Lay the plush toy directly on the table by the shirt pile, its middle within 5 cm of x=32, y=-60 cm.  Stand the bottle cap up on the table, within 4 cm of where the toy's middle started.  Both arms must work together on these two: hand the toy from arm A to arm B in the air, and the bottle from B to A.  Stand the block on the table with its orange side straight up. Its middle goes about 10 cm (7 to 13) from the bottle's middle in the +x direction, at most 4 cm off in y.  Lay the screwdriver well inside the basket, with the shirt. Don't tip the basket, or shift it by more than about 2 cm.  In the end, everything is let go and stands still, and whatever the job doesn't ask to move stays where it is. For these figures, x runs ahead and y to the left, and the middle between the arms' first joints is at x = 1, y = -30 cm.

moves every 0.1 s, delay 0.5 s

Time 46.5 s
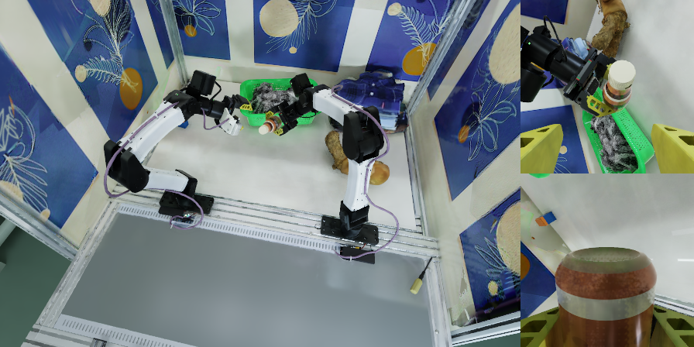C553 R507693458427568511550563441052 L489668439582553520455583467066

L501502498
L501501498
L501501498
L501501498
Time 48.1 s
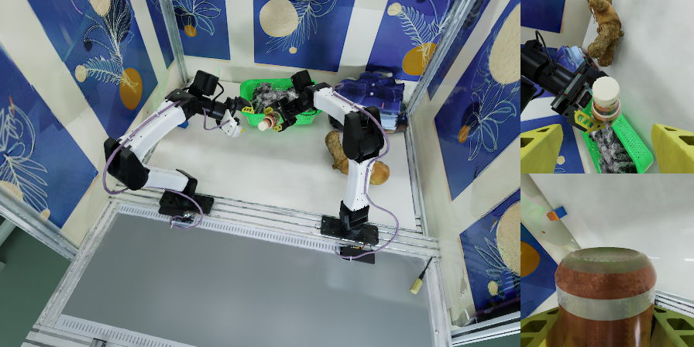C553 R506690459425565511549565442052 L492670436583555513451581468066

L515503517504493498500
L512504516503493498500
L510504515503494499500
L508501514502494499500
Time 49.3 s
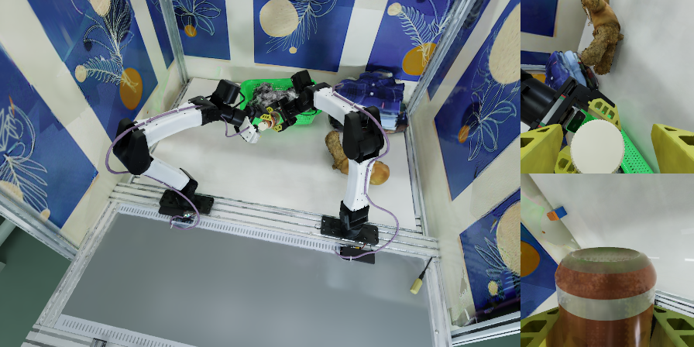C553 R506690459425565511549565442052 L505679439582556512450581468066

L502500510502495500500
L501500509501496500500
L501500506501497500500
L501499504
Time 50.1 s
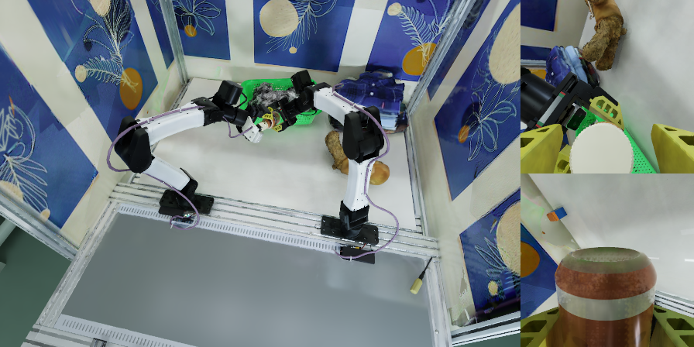C553 R506690459425566511549565442052 L506680442582555516452581467066

L500500499500500500460
L500500499500500500460
L500500499500500500460
L500500499500500500464
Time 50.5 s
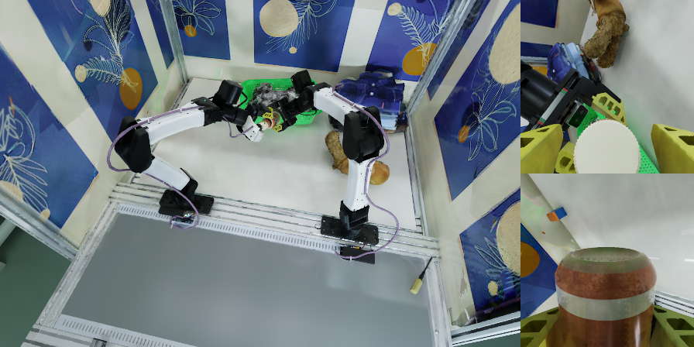C553 R506690459425566511549565442052 L506680443582555518452582467066

L500500499500500500465
L500500499500500500465
R500499500500500500528
R500499500500500500528
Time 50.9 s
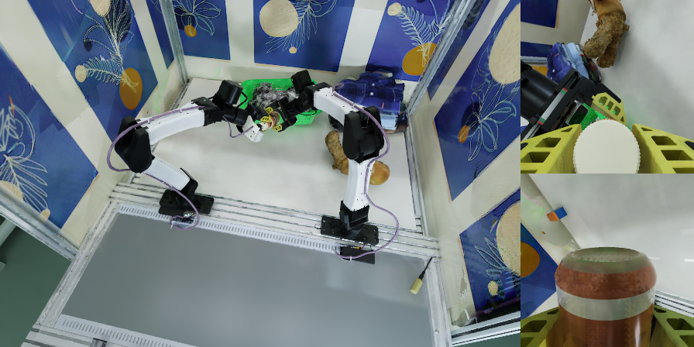C553 R506690459425566511549565442052 L506680443582555518452582467036

R500499499500500500524
R501505497 L500494502
R501505497 L501493502
R501506497 L501493502
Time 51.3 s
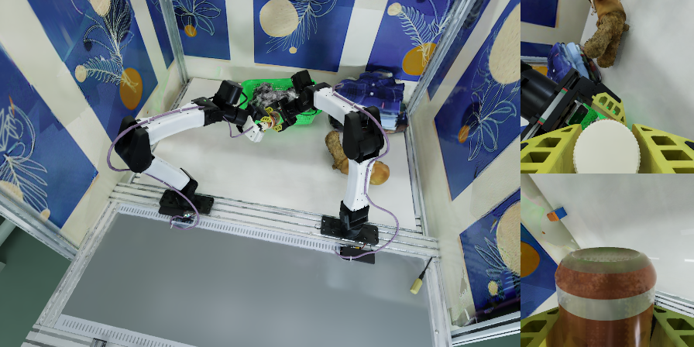C553 R506690459425565511549566442054 L506680443582555518452582467036

R505502497 L499494502
R510498496 L497494502
R524489491 L488495505500498498490
R537482487 L479495509498495498490
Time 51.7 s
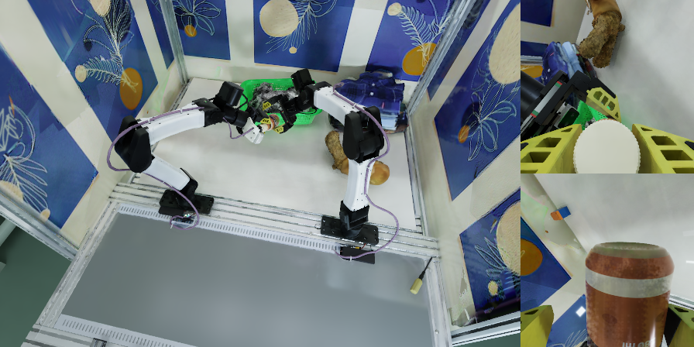C553 R506689460425565512548567443079 L506682442581556517451580466036

R553483475498498496500 L465493518494487497490
R562490464498496494500 L456489522491481495490
R570501452497494491500 L448486526489474493490
R575512444496494489500 L445487527486470491490
R576521439495495488500 L443490526484469490490
R575524439495496488500 L442493525483468489490
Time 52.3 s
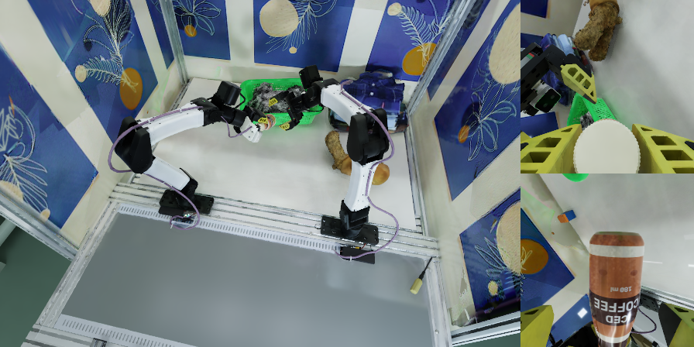C553 R516682459425564517547569445079 L500684446578559521452578459036

R574524438496497487500 L442494524484468488490
R573524438497499486500 L443493522485468487490
R571526436497500484500 L444490521488468486490
R569528434496501483500 L444489521489467485490
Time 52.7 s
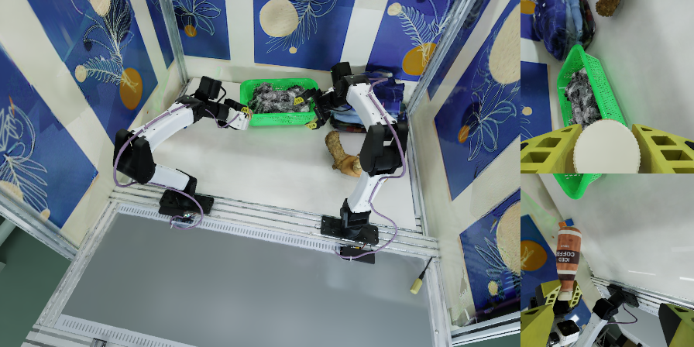C553 R538676451430568523551570449079 L484682456571559538471574440036

R564530431495501483495 L445488521491467484490
R560531428493501483495 L446488522492467484490
R554531424491501483491 L447490523493466483490
R548530421490501484494 L448491525494466483490
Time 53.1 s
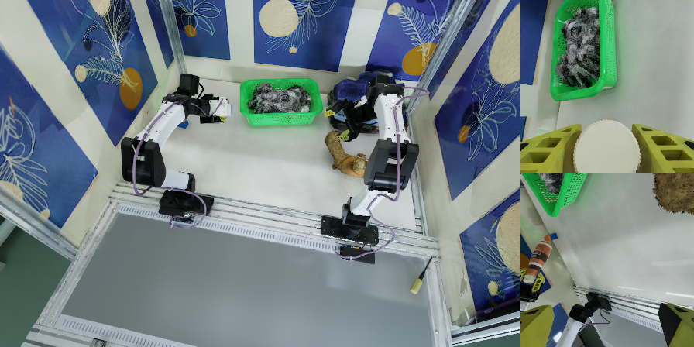C553 R568678436443575534557566451079 L460684467555563555509561421036

R541529417488501485491 L447490525497464483490
R535529415487500487493 L445488527499463485490
R527528413485498489491 L444487528502461486490
R521528413485496492495 L444489529503460486490
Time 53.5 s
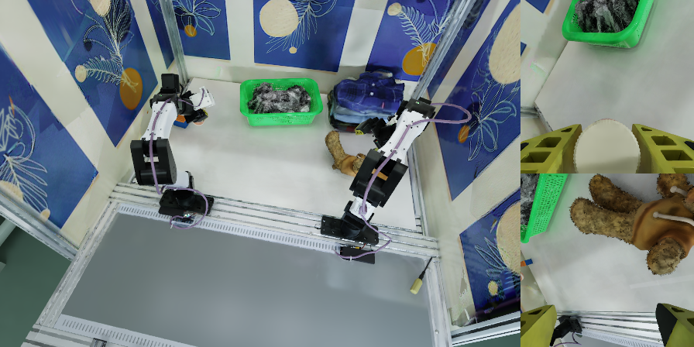C553 R594682418466583544563555445071 L440686472539565565547547425036

R512527413486494494500 L446490527504459487490
R507527415488493497500 L447492525505458487490
R503528417490490499500 L450495522506457487490
R503529419492488499500 L452499519507456487490
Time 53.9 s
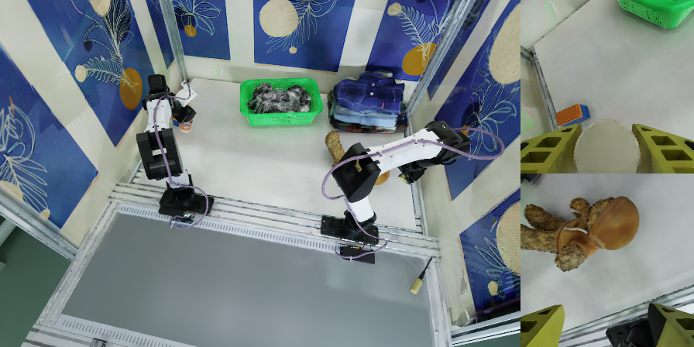C553 R614688393495591542564536432060 L425690476524568569578529445036

R501531419494486497500 L457504516508457488490
R501532419496485495500 L460511512508459488490
R500532423497484494500 L468515510507466491490
R501531427498483492500 L474515509508473494490
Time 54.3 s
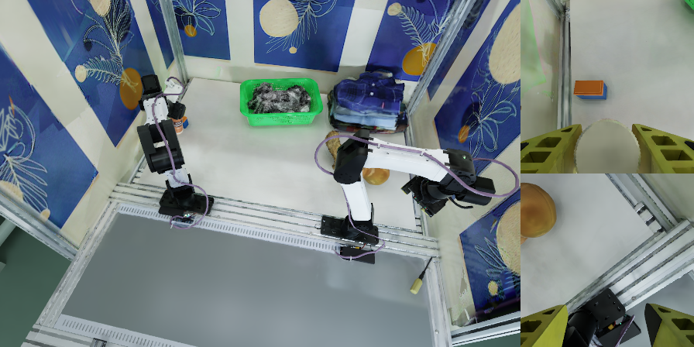C553 R622693364511595529562517423057 L412693481505569572597516479036

R501526446499484493500 L481512510508482498490
R501521464501486495500 L486510510509488500490
R501514487503489497500 L489506511508493502490
R501510500505492499500 L492503511508496503490
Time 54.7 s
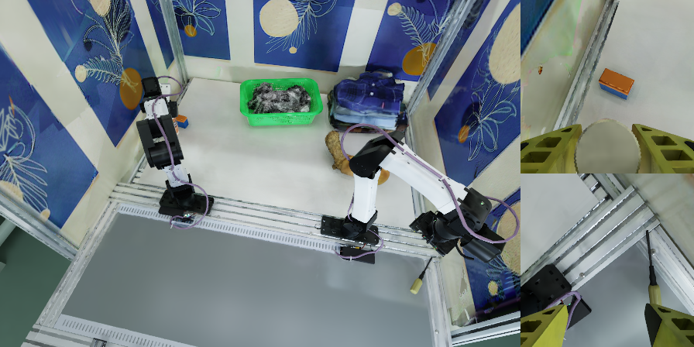C553 R624701336518596524565507424057 L402699483486570570599503516036

R499508506507496501500 L492498512508497504490
R498508508509498503500 L493496511507498504490
R497508509509499503500 L494496508506498503490
R497509509509500503500 L495496507504498503490
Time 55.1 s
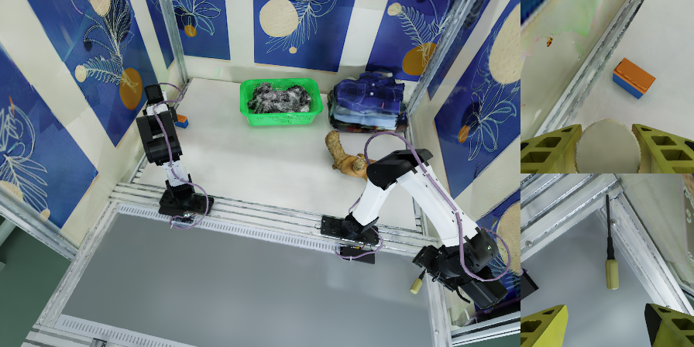C553 R624706319523595519574496432057 L399707482480570568596499530036

R496508510509500504500 L495496506504498503490
R495505510507500503500 L495496505503498502490
R495502509506500503500 L495496505503498502490
R496500507504500502500 L495496505503498502490
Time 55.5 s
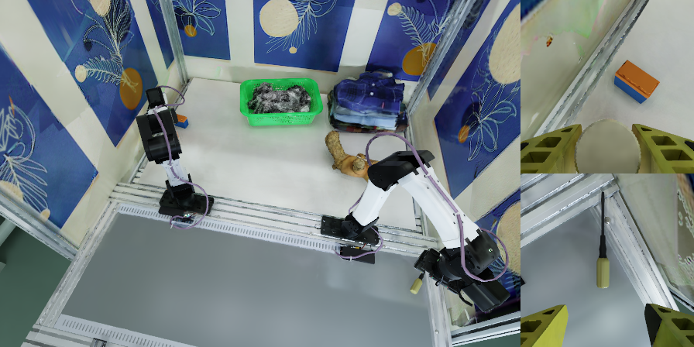C553 R625706318524595518576493435057 L399708483479568570595499530036

R497500505 L496496505503498502490
R499500502 L497496504503498502490
L498497503
L499497502
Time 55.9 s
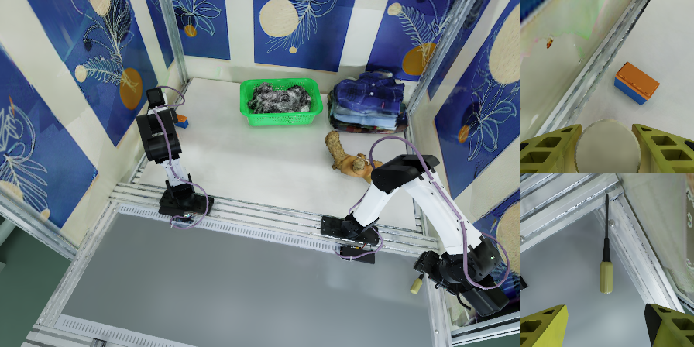C553 R625708319522595524576498435057 L399708484479567571595499530036

L499497501
L500498501
hold
hold
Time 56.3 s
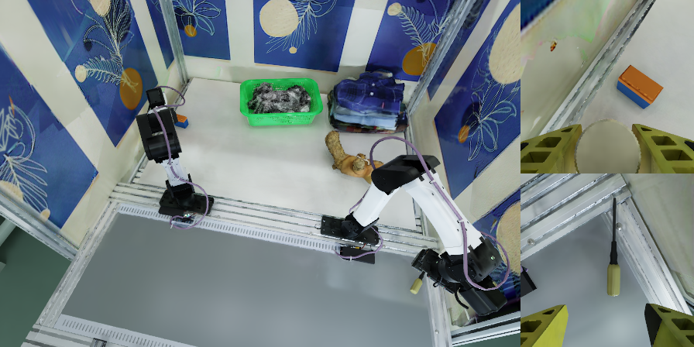C553 R624708321521594526576501435057 L398708484476566571595500532036

hold
hold
L500499500500501500530
L500499500500501500530
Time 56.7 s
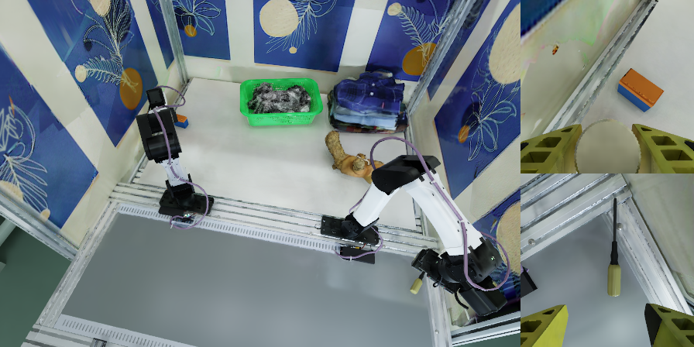C553 R624708321521594526576501435057 L397708485476565572595500532036

L500499500500501500526
L502504496
L502506495496501499500
L502506494496500499500
L502506495496500499500
L503500491496500499500
L504493488497500499500
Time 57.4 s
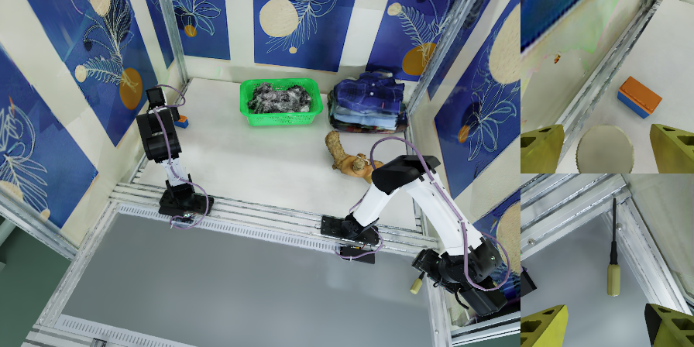C553 R624708321521594526576501435057 L397706486475562574595500532064

L510475483498502499500
L515460480499503500500
L524455482498507500500
L534460484496511499500
L530481487493510498500
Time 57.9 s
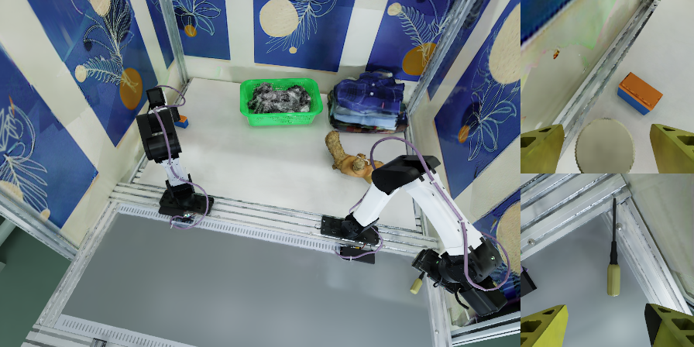C553 R624708321521594526576501435057 L397707485475564573595500532064

L522497489492508498500
L516505491493507498500
L514502495495507499500
L513497498497506500500
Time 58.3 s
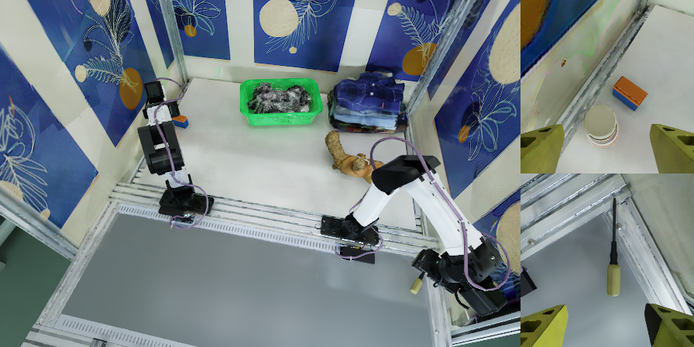C553 R624708321521594526576501435057 L403691481478561576596500528064

L510494500499505500500
L507495500500504500500
L505496500500503500500
L505496500500503500500
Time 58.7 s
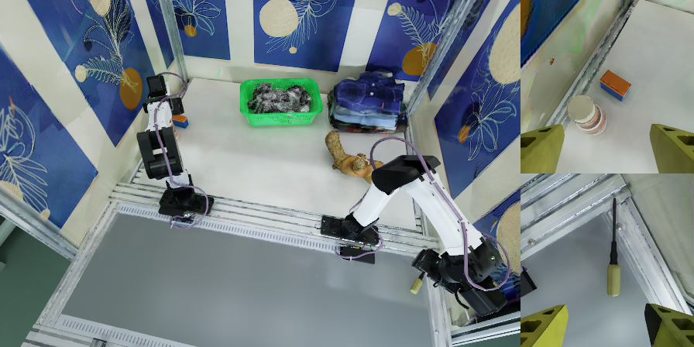C553 R624708321521594526576501435057 L408691478483567572597500524064

L505496500500503500500
L504496501
L503496501
L502498501
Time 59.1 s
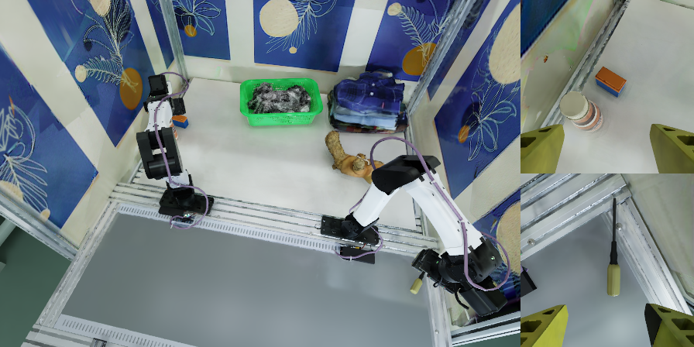C553 R624708321521594526576501435057 L409691478484567572598500522064

hold
hold
hold
hold
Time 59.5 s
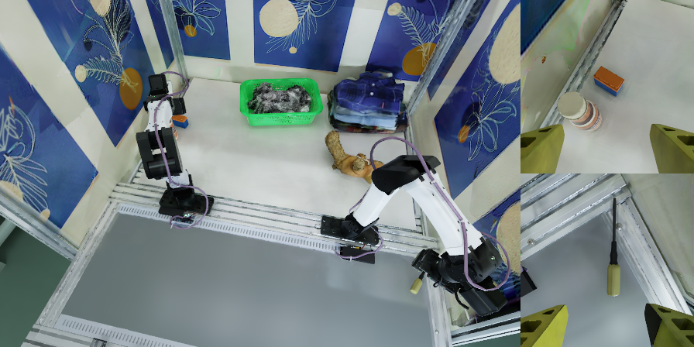C553 R624708321521594526576501435057 L410690478485568572598500520064

R501506499
R502512499
R505526498
R506539498
R505536500
R507538499
R508536498
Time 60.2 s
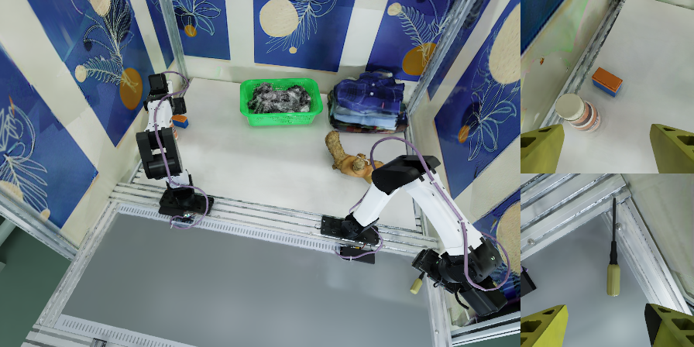C553 R625709320521594526576501435057 L410690478486567572598500519064

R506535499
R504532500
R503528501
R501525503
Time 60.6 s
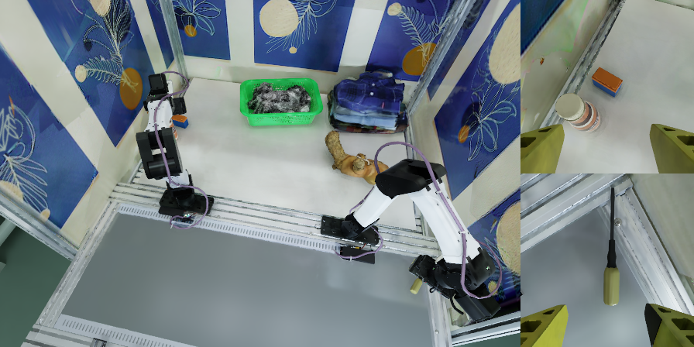C553 R625717320520594527576502435057 L410690478486567572598500519064

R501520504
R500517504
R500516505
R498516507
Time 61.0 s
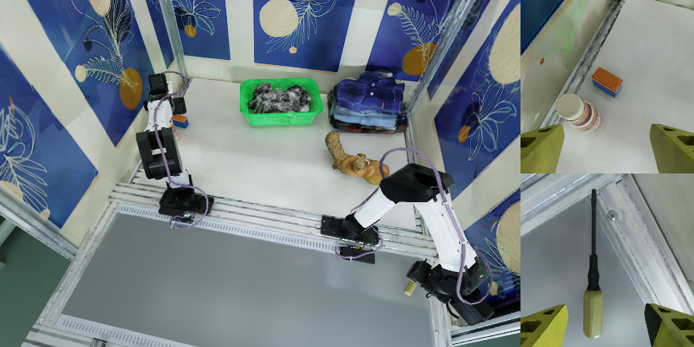C553 R627727318521594526576501435057 L410690478486567572598500519064

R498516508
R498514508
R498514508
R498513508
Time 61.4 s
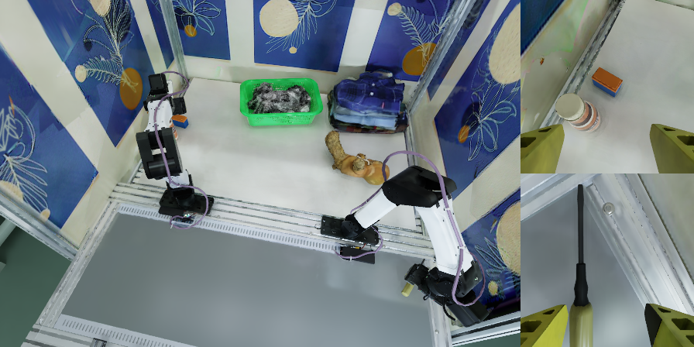C553 R627731318522594525576500435057 L410690478486567572598500519064

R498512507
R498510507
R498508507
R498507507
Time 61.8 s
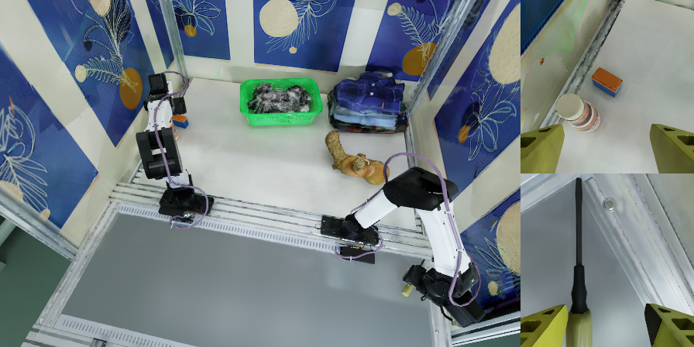C553 R627734318522594525576500435057 L410690478486567572598500519064

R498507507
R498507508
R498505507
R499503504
